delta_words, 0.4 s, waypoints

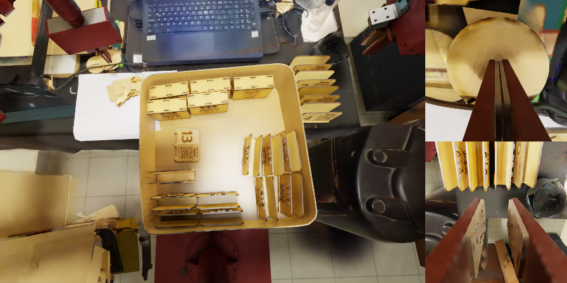R 317 352 273, 0 100 0, -3 0 100, 15. L -310 536 372, 0 100 1, 96 0 27, 0. Base. Head 0 78. Camera 559, 0 98 21, 100 0 0

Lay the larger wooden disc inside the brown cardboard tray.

R right 0 tipaway 0 close 1 L up 8 near 2 cw 2 open 37 B500500500
